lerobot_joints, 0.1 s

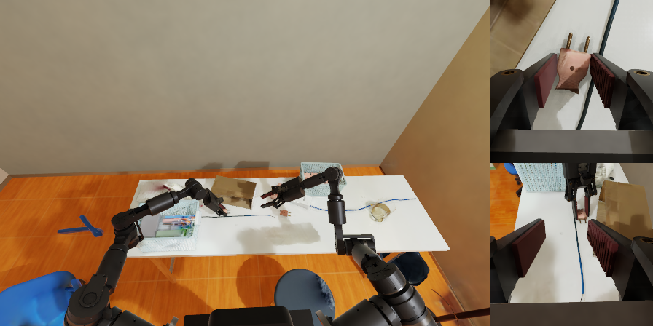R joints -59 77 118 -94 69 109 -55, 524 -108 230, 6 76 -65, 100 -8 0, 48. L joints 18 67 -23 -59 -85 60 22, 596 107 18, 10 -37 -92, -96 -28 0, 38. Camera -77 13 1198, 67 -3 -75, -4 -100 0
{"right_j1.pos": -59.0, "right_j2.pos": 76.8, "right_j3.pos": 118.3, "right_j4.pos": -94.2, "right_j5.pos": 69.0, "right_j6.pos": 109.2, "right_j7.pos": -55.5, "right_grip.pos": 56, "left_j1.pos": 18.2, "left_j2.pos": 67.3, "left_j3.pos": -23.1, "left_j4.pos": -58.5, "left_j5.pos": -85.4, "left_j6.pos": 59.5, "left_j7.pos": 22.2, "left_grip.pos": 44}

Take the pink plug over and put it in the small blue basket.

{"right_j1.pos": -59.0, "right_j2.pos": 76.8, "right_j3.pos": 118.3, "right_j4.pos": -94.2, "right_j5.pos": 69.0, "right_j6.pos": 109.2, "right_j7.pos": -55.5, "right_grip.pos": 58, "left_j1.pos": 17.8, "left_j2.pos": 67.4, "left_j3.pos": -23.2, "left_j4.pos": -58.7, "left_j5.pos": -85.5, "left_j6.pos": 59.7, "left_j7.pos": 22.1, "left_grip.pos": 37}
